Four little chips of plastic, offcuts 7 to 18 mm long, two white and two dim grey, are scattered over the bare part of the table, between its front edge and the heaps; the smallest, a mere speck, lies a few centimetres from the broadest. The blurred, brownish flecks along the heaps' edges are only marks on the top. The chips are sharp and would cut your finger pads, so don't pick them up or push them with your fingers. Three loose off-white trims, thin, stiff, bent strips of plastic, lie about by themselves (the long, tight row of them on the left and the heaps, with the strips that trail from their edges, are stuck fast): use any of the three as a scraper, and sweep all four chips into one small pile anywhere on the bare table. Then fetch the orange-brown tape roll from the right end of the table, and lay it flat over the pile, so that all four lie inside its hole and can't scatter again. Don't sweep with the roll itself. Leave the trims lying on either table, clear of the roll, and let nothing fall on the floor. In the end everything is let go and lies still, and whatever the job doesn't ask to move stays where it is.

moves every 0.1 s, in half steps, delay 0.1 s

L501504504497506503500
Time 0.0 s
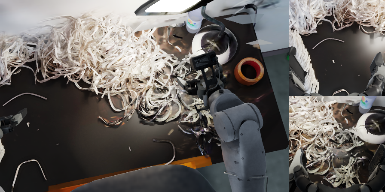C575 R535708322471559575594503534121e571702205 L392704291504559580600499495121e429698181

L502506507496510507500
L504512516491524514500
L505518525487534521500e412476506
L503524530484542526500e390462512
L505530531480550530500
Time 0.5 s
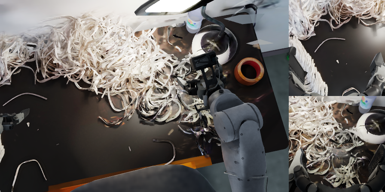C575 R535708322471559575594503534121e571702205 L393707294513566574596509475121e417694184

L504530535480550530500
L504530535480550531500e411442550
L505530533480550531500e417436552
L500534527480550531500
L501534530482550530500
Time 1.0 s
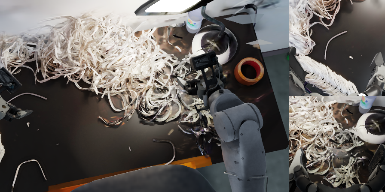C575 R535708322471559575594503534121e571702205 L395716302522583552569524432121e395680195

L494536525479550533500e408358568
L488540519478552537500e435348587
L488542519477554539500e469346606
L482546517476558543500e502350622
L473546519475562547500e533356636
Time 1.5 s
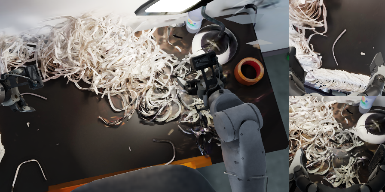C575 R535708322471559575594503534121e571702205 L399725308520593531530524408121e382654213

L466546521474568551500e565378642
L457544522473570552500e592410637
L453532523476564551500e599444614
L464522522481552542500e592476583
L487516515490530524500
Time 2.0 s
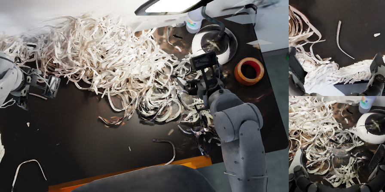C575 R535708322471559575594503534121e571702205 L397736312501600508480508402121e394636237

L496512507494516513500
L499504504496508505500
hold
hold
hold
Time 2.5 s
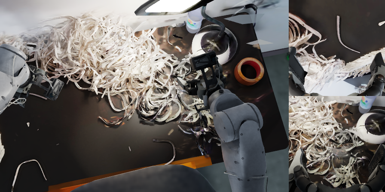C575 R535708322471559575594503534121e571702205 L395738314490599503465500406121e403637244

hold
L503522497501500503460
L504542495503500505460
L509568490503498505460
L509584492502498507460
L507570490500500506460e537544509
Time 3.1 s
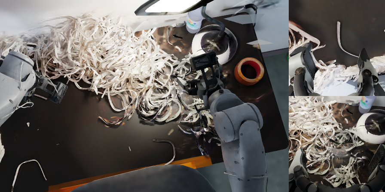C575 R535708322471559575594503534121e571702205 L396748313486599506465501406071e405642244

L504546493501500504469
L494516500501500504484
L496506499500500500494
hold
hold
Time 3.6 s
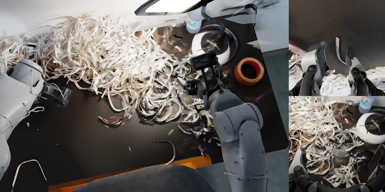C575 R535708322471559575594503534121e571702205 L397756312484599506465500406033e410648245

hold
hold
L498506499497498497486
L500512500496498492486
L500512500497500491491
L500512500
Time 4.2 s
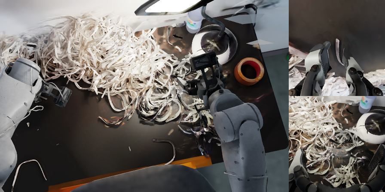C575 R535708322471559575594503534121e571702205 L397758312488599504466500406020e413650245

L497510501
L504508499
L503504499
hold
hold
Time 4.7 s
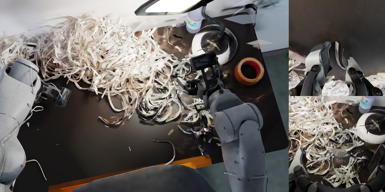C575 R535708322471559575594503534121e571702205 L396759312490599504466500406019e415653245

L502502501
L502504501
L502504501500500500481
L503504499500500500481
L503504497500500500492
L503502499
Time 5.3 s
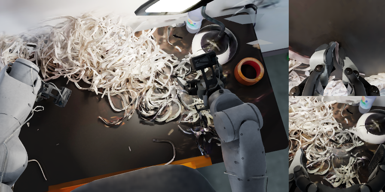C575 R535708322471559575594503534121e571702205 L396759313489599504466500406004e416654245

hold
L503502497
L501502498
hold
hold
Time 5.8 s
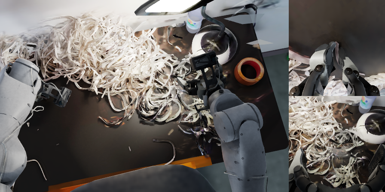C575 R535708322471559575594503534121e571702205 L396759313489599504466501406004e416654245

hold
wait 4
L501494498
L501486496
L503474482496480499497
L502466473495458496497
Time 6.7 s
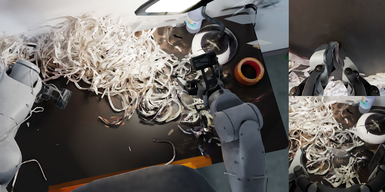C575 R535708322471559575594503534121e571702205 L397759311489599504465500406004e414652245

L506474468494448492497
L506486460494444492497
L502496461494450494497
L497500463493456496497
L498506480497472497497
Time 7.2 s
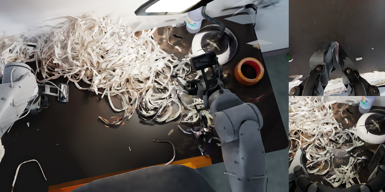C575 R535708322471559575594503534121e571702205 L398756300495600492513492401004e405647242

L499510496501488498497
L496504505e510498507
L498498506e510492509
L493492508
L495492509
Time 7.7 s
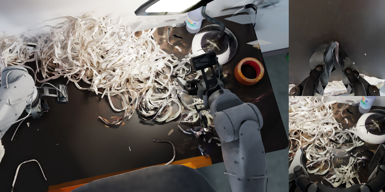C575 R535708322471559575594503534121e571702205 L399758297497599490521491403004e404648242

L499492510
L497492510
L498496506
hold
hold
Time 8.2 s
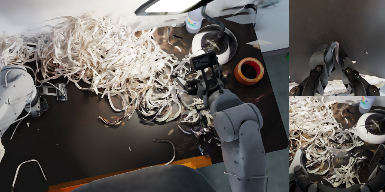C575 R535708322471559575594503534121e571702205 L398758298497600491522492403004e404647242

hold
L506504495503500499497
L512508489505500497497
L520506475506492495497
L528502469508484496497
L529500473505472497497
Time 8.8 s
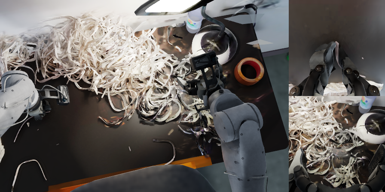C575 R535708322471559575594503534121e571702205 L401759296498600494524495403004e401645240

L526498483501464498497
L526498489501462498497
L529500486503460499497
L546502472503480499497
L564502461
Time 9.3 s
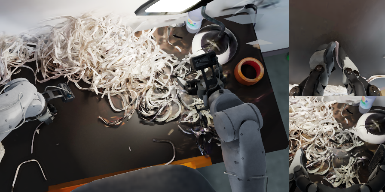C575 R535708322471559575594503534121e571702205 L409758292501600498554498416004e395643236

L571500459500508500497
L569500459500510500497
L567500458502510501497
L566500456503508499497
L567500458501494498497
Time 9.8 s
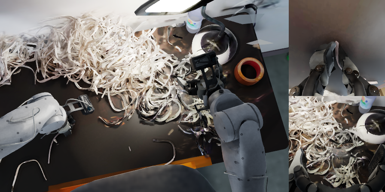C575 R535708322471559575594503534121e571702205 L425759283501600500550500413004e393642235

L567500460500480500497
L574502462500472500497e506530495
L580502464501470498497e509536497
L573502474501464498497
L564502482501462498497
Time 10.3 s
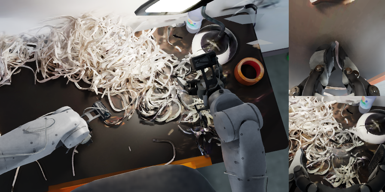C575 R535708322471559575594503534121e571702205 L444758275500600503568502427004e395646235

L555502490501462498497
L551502491498462499497
L551502497500462500497
L552502501500462500497
L565502506501472498497e540540506
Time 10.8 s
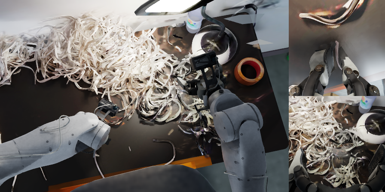C575 R535708322471559575594503534121e571702205 L456758274498600504588504453004e400652237

L576502511502484501497e551540512
L583504509500494500497
L583502509
L570502509500500500497
L563502507
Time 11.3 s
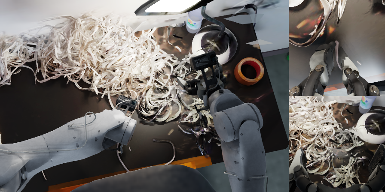C575 R535708322471559575594503534121e571702205 L475758277498600506594504466004e413660241

L541502502
L525502499499498502497
L501500496
L488496492
L477462493500510500497e463484497
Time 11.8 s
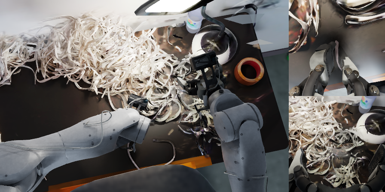C575 R535708322471559575594503534121e571702205 L484758278497600506594505466004e420660243

L475428494500520500497e453462502
L449416509500534500497
L418420523502544501497
L384454535503544503497
L372486536501546503497
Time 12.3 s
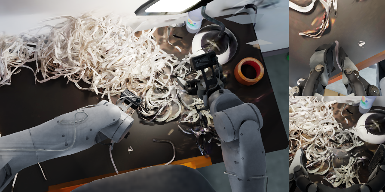C575 R535708322471559575594503534121e571702205 L471742280500600506580504440004e407650242

L364500535501544503497
L362500539501542503497e437482453
L383534533501542503497e461508465
L407572524502540501497
L449582501499532502497
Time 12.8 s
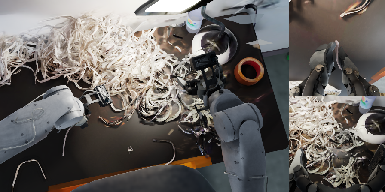C575 R535708322471559575594503534121e571702205 L441745289502600508545506411004e393644234

L476574495499522502497
L502548494498514499497
L498528493497506501497
L501512498
L499506496
